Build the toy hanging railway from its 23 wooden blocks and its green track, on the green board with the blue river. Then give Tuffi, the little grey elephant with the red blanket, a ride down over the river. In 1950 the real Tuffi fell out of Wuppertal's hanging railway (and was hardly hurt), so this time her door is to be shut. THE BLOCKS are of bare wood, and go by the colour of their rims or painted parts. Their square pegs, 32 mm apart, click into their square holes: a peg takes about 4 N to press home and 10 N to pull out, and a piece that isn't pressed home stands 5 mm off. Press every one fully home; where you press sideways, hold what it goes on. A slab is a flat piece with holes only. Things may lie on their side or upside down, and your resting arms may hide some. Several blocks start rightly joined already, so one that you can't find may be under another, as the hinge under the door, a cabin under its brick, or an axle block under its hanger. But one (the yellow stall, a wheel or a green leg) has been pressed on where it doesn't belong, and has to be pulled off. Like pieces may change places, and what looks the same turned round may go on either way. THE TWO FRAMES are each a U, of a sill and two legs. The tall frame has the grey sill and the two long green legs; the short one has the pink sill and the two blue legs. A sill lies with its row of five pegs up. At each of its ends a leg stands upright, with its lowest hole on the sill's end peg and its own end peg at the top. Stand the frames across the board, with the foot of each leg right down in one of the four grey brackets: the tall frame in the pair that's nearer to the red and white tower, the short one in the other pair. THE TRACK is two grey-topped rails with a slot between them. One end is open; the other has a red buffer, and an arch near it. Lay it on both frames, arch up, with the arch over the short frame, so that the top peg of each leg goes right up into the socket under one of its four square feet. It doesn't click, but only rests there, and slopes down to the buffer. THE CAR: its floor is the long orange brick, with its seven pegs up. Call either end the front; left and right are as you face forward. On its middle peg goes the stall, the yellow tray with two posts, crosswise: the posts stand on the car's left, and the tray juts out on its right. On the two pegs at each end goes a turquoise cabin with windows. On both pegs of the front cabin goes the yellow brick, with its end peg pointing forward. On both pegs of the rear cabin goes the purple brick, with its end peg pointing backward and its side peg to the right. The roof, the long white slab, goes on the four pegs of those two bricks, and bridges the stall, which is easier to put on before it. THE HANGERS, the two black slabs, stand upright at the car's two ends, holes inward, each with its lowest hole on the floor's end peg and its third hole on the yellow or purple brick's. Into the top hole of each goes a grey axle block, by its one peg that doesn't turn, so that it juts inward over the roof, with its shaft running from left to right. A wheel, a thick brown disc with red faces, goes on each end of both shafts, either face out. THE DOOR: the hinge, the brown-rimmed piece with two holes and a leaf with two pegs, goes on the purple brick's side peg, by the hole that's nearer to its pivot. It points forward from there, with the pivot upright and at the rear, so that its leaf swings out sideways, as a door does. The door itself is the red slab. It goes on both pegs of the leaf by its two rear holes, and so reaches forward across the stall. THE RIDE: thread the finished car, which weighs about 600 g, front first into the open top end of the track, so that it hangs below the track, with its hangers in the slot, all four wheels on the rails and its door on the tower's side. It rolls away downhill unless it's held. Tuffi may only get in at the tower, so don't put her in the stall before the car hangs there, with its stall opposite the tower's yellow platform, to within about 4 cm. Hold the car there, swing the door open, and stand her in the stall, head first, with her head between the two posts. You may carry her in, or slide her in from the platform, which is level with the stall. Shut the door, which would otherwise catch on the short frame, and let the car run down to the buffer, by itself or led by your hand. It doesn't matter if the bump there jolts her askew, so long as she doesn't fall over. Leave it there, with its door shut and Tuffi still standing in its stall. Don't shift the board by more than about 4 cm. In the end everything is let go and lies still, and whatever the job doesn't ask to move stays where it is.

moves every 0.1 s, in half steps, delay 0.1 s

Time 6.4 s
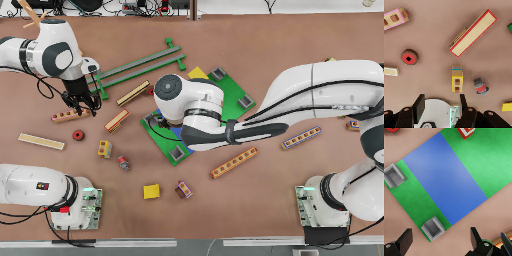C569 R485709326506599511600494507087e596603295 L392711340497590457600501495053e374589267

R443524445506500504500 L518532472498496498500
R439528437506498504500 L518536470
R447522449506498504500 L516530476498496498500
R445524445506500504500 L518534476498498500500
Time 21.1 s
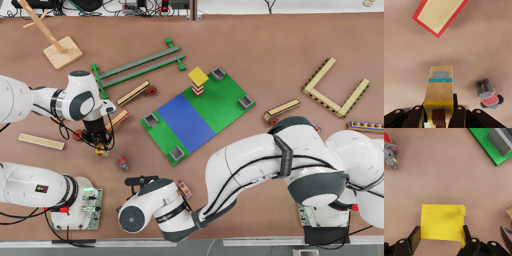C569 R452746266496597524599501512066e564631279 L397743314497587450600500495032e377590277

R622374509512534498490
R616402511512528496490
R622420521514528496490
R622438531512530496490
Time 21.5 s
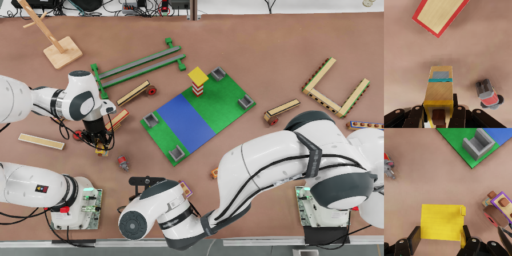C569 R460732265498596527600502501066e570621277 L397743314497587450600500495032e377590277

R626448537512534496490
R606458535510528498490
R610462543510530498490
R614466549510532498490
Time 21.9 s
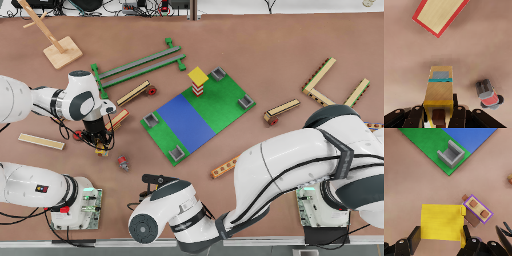C569 R471726267502596529599501489066e578612276 L397743314497587450600500495032e377590277

R625468555510536498490
R608472549510530498490
R609476555512532500490
R613480559512534500490
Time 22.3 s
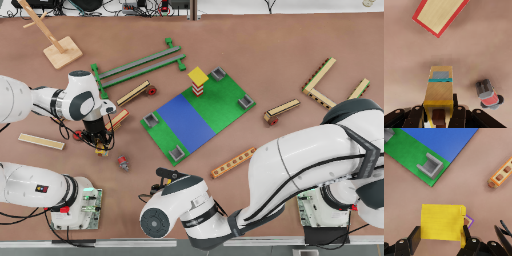C569 R481724271507595530597501476066e584607276 L397743314497587450600500495032e377590277

R621484565512536500490
R605484557510530500490
R605488559510530500490
R605490561508532502490
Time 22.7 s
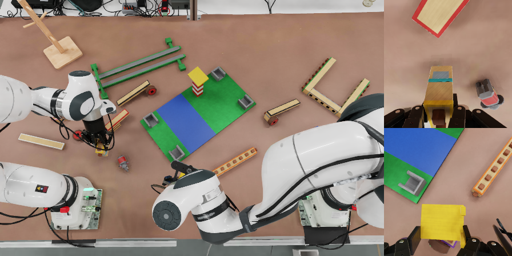C569 R492723277512594532593501464066e591602276 L397743314497586450600500495032e377590277

R611496567510536502490
R595496557508530502490
R595498559508530504490
R597502559508532504490
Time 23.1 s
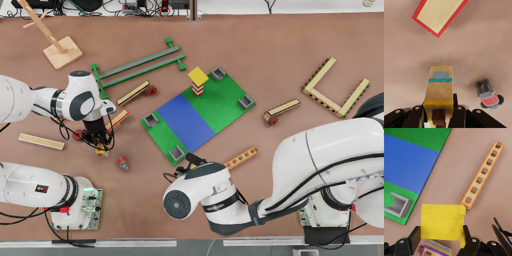C569 R503724284517593533588501452066e596599276 L397743314497586450600500495032e377590277

R605504565508534506490
R591502555506528504490
R595502555506530506490
R599502555506532506490
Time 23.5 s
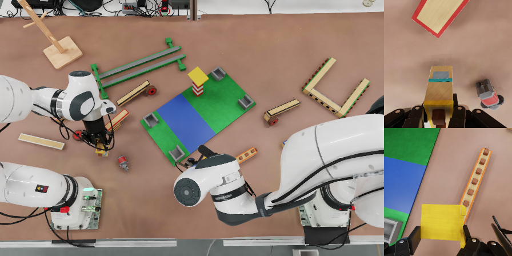C569 R512727292521592532581502441066e600597277 L397743314497586450600500495032e377590277

R605504561508536506490
R591502551506530506490
R596502549504532506490
R602502547502536506490
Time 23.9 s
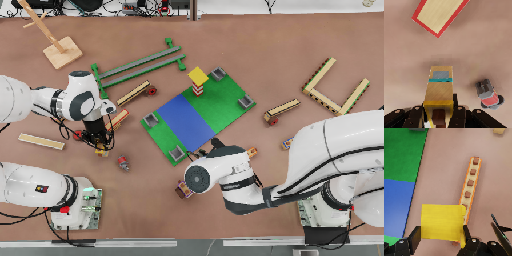C569 R522729299524592530573504431066e604595277 L397743314497586450600500495032e377590277

R602502543500536508490
R596510529494536510490
R588518513490536512490
R570526505492528510490
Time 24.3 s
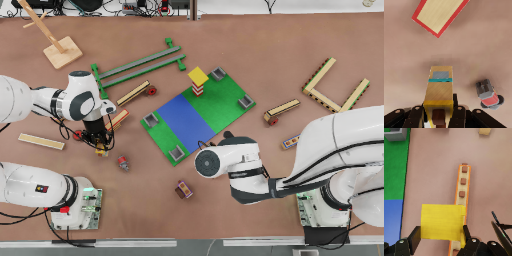C569 R531732303526594523562502421066e608594277 L397743314497586450600500495032e377590277

R556530505498518506490
R542530502500512504490
R534526502502510502490
R530522504502510502490
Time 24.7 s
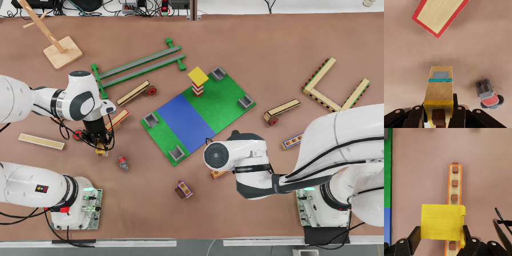C569 R535736303525595518556501417066e610593277 L397743314497586450600500495032e377590277

R526522506502508502490
R524524508504508500490
R524526508504508500490
R524528510504506500490
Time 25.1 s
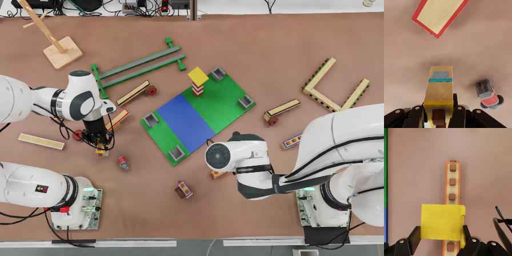C569 R536738302524595517555501417066e609594278 L397743315497587450600500495032e377590277

R524528512504506500490
R524522514506506500490
R524516516506504500490
R524510516506504500490
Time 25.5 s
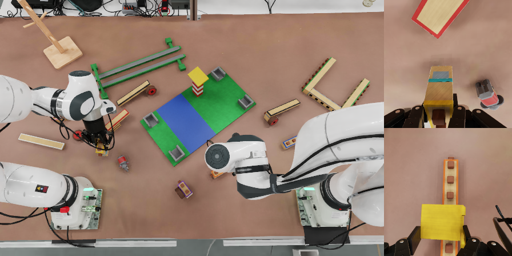C569 R536741302525596516554500416066e607594279 L397743315497587450600500495032e377590277

R524506516506504500490
R524506516506504500490
R524506516506504500490
R522504514506504500490
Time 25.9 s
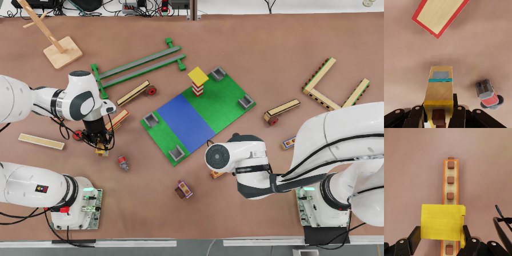C569 R536742302525595516554500416066e607595279 L397743315497587450600500495032e377590277

R516502508
R508498504
R504494500
R500492500
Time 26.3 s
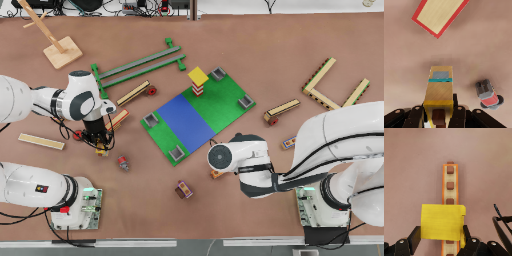C569 R539743304525595518553502415066e607595279 L397743315497587450600500495032e377590277

R500492500
R500492500
R500492500
R502494500
R502496500
hold
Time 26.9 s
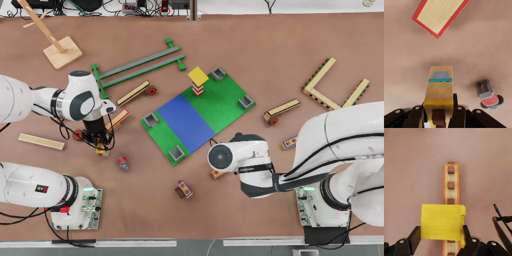C569 R538742304525595518553502415066e607594279 L397743315497587450600500495032e377590277

hold
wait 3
R500502498498498502490
R500502496498496504490
R500502496496494506490
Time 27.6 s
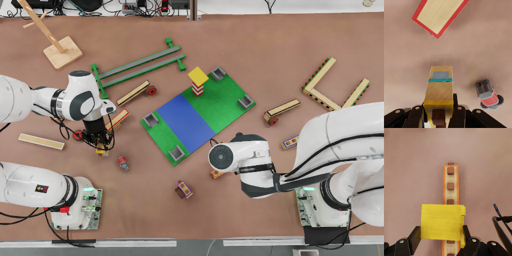C569 R539742304525595518553503415066e608594279 L397743315497587450600500495032e377590277

R500502496496494506490
R500502498496494504490
R500504500496496504490
R498504502
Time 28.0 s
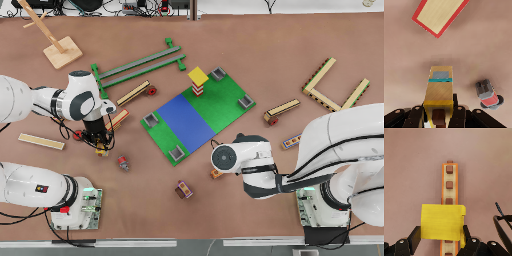C569 R539743303523596518554503416066e609594278 L397743314497586450600500495032e377590277

R498506502
R498504504
R498504506
R498502506
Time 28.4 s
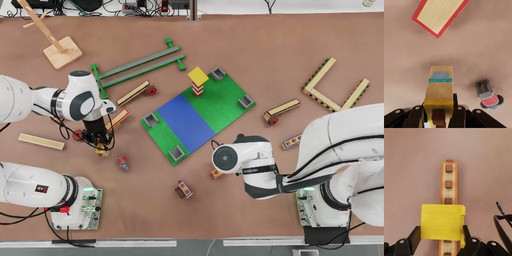C569 R539743303522596518554503416066e609594278 L397743314497586450600500495032e377590277

R498502506
R498502506
hold
hold
